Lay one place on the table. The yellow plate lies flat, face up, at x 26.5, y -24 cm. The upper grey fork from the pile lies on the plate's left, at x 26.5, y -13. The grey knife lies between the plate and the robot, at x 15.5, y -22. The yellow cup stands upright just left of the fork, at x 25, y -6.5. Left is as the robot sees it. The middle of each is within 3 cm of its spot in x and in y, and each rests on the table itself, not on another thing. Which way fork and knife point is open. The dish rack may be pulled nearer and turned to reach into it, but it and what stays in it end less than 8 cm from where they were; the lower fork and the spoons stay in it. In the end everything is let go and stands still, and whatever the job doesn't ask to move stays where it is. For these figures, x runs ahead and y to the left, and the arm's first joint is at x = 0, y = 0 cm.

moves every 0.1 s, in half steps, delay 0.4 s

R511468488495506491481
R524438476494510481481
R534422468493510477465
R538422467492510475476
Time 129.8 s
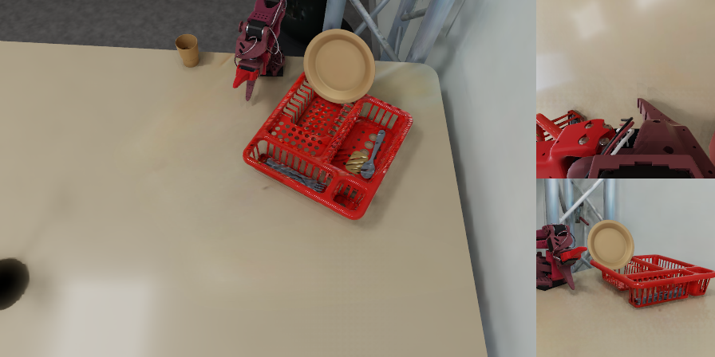C563 R490678390484587453528550582116

R549424470495510470470
R560428471496510466481
R570438476497508465481
R574448483499506463489
R572458490502506466489
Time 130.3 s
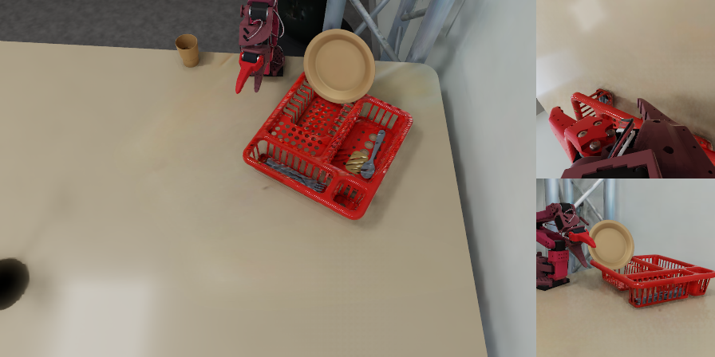C563 R496662384494585448546549574075

R570466497505504469493
R552478500505502477500
R550478505508502479494
R562472510511504474495
R551478509508500479500
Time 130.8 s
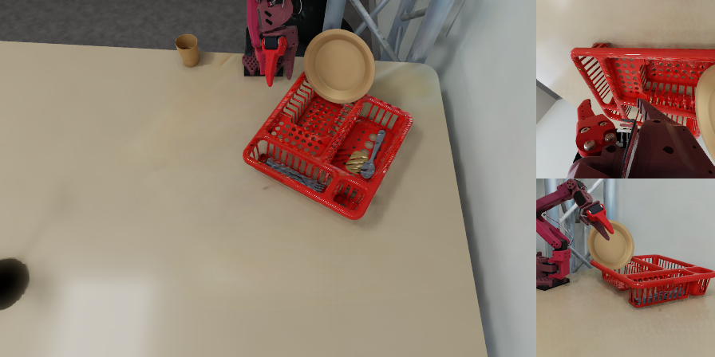C563 R513647379516582445566532568050

R551478515510500480494
R562474523515504474494
R552478519512500479500
R550486526514498485495
R558488536520498483500
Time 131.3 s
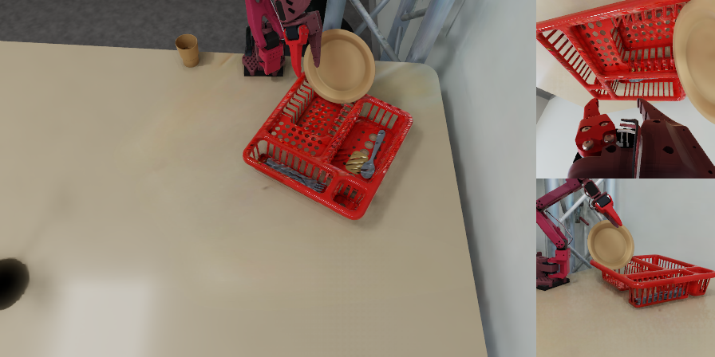C563 R526640380532580449574513566043

R555490535519496486500
R544500534517494493500
R534508533514494498500
R528510529512494498500
R522508522510494499500
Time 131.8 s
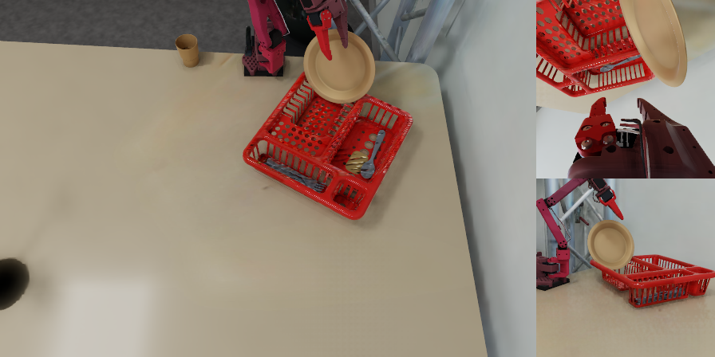C563 R540635387546578458575490565035

R519506519508496500500
R518504517506496500500
R516504516506496500500
R513504515506496500500
R513506515506496500500
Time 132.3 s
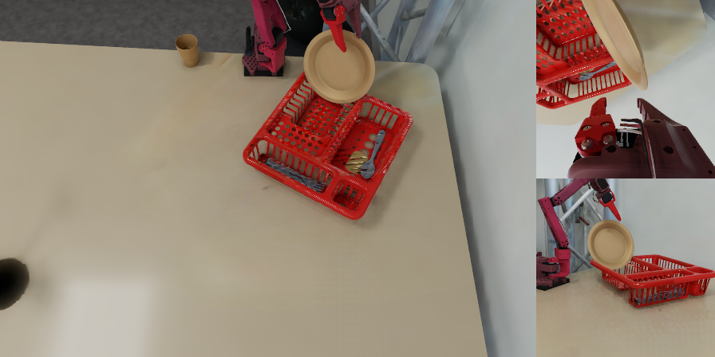C563 R546636393551580468572481566035

R513506515506498500500
R510504512
R508504506
R506502505
R506502505
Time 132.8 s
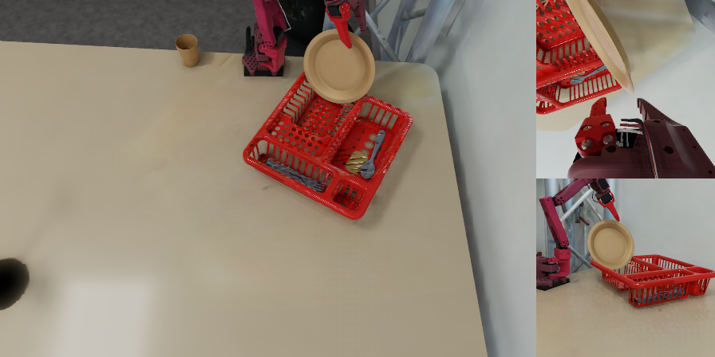C563 R549636396552581472571477567035

R506502505
R506502505
R503502501
hold
hold
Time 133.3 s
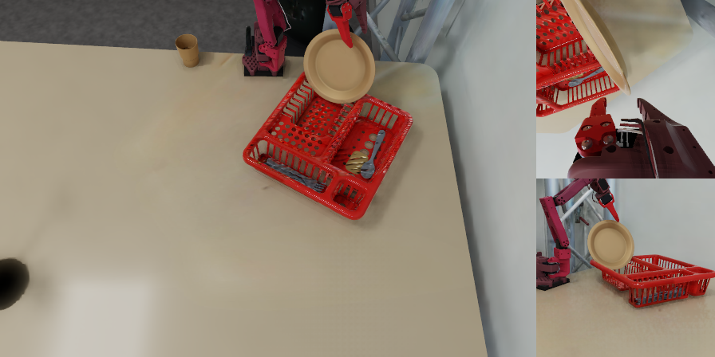C563 R550636397552581474571477567035

R498514501505500509495
R496530499508502518495
R495536497508502518491
R495534497507502515493
R496528495504502507488
R498524494501502502491
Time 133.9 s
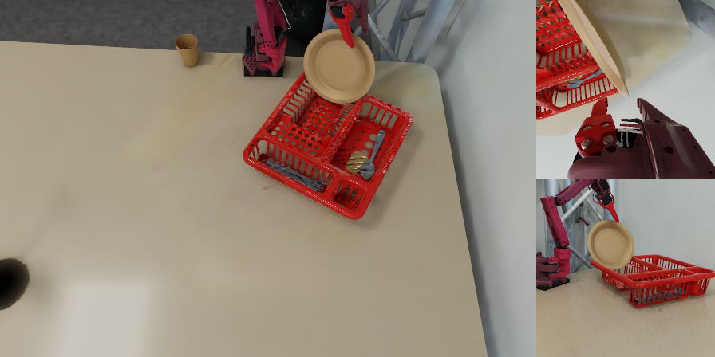C563 R550638397550583475571477567032

R497512497500502500486
R497502497499502498490
R499500496499502498495
hold
hold
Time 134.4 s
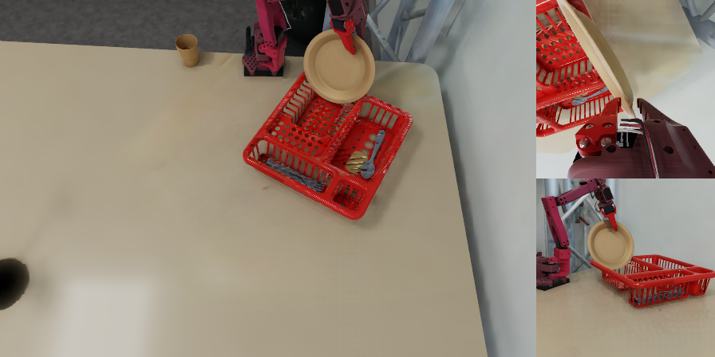C563 R550646397541589479573482565018

hold
hold
R499498498500500500493
R499498498500500500493
hold
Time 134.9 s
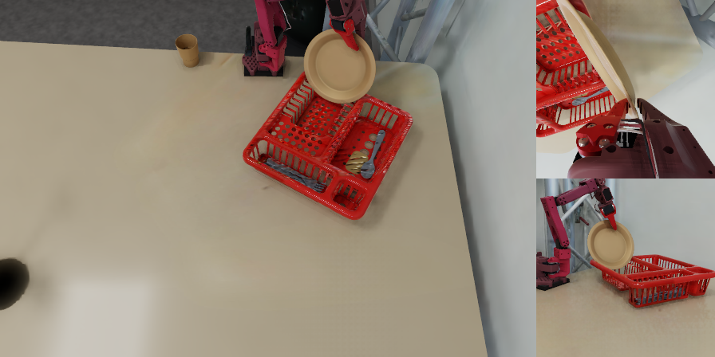C563 R550646397541589479573481565007

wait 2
R492484502496500495497
R485468505494502487497
R477458505492504482497
R475454506490502480497
R473454508488502476497
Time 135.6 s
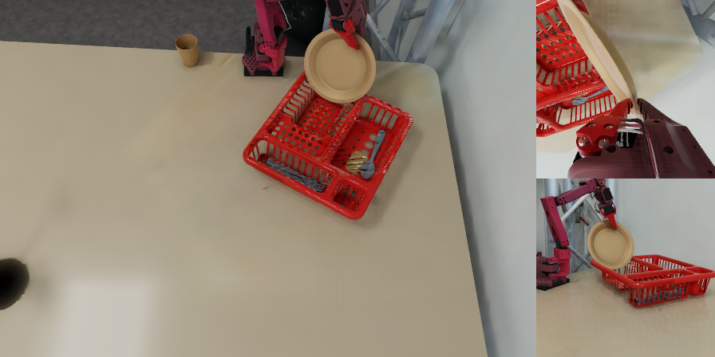C563 R550646397541588479573481565004

R470456512485502471497
R468460512485502471497
R468460512485502473497
R482476508491502484497
R493494504
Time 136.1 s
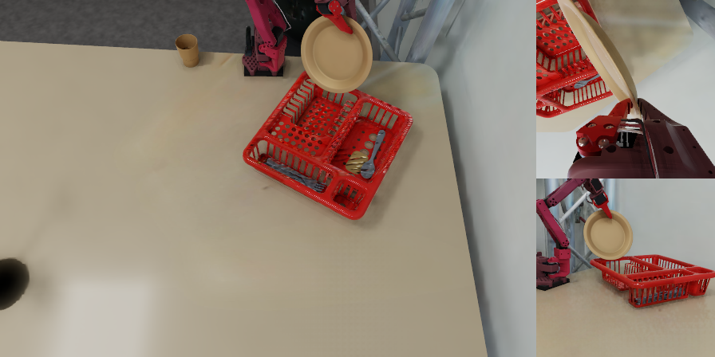C563 R544635399556577470571474566004

hold
hold
R481498479485508500497
R461496458473518502497
R455496451468522504497
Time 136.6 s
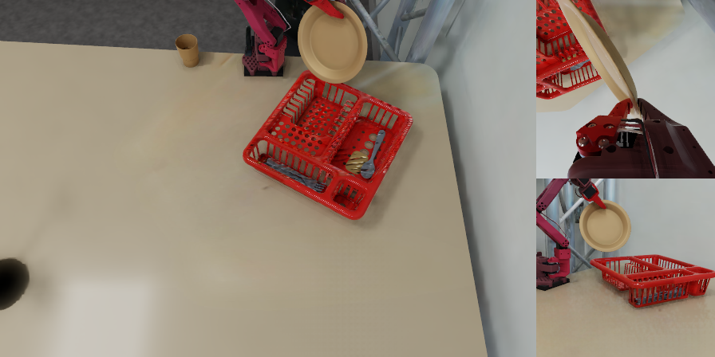C563 R539629400566566464567469567004

R456498453466522504497
R458506454468520510497
R460510454468520512497
R462516451469520516497
R463522449471518520497
R461524449476518522497
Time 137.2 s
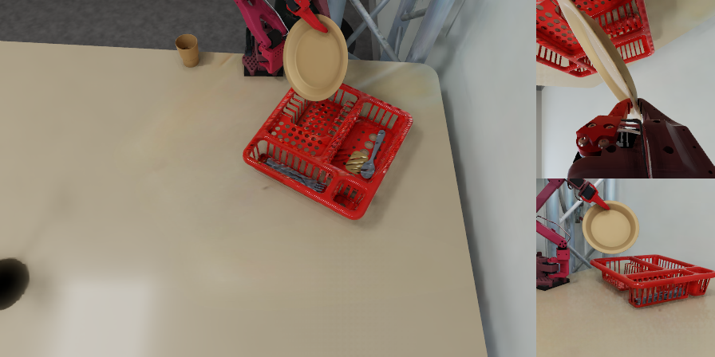C563 R529629390556558440579486560004

R457524451476518522497
R452524454476520524497
R451526457479518526497
R471514474488512514497
R467516477492512515497
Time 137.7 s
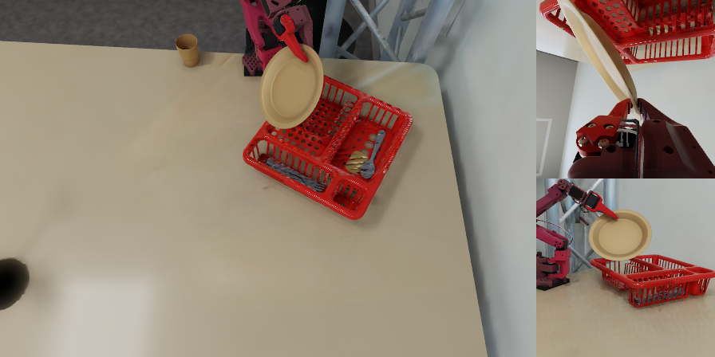C563 R519635377535548419587514546004

R454522466488516523497
R462522472491514518497
R462524474497514516497
R451530469496516522497
R452528473496516520497
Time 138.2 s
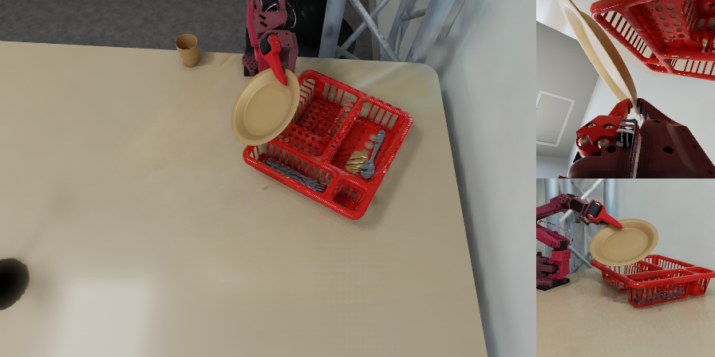C563 R510639369518540410588534532004

R452532475499514517497
R447532473500516519497
R455530478502512514497
R454528481502512514497
R445532479504514518497
